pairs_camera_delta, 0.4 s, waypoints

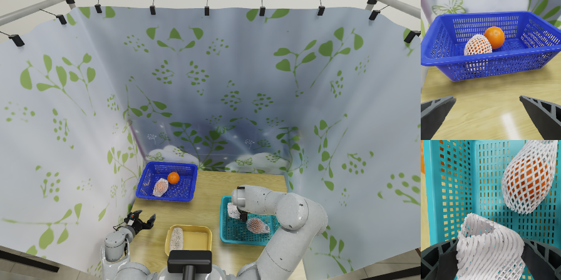R 179 396 1049, 13 55 82, -10 83 -54, 62. L -354 415 1053, 24 -18 95, 96 19 -20, 79. Camera 1170, -1 -68 -74

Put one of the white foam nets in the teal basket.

R: position x=+4 y=+34 z=+35 rotation rx=-0.2 ry=+0.7 rz=+0.5 grip=-11
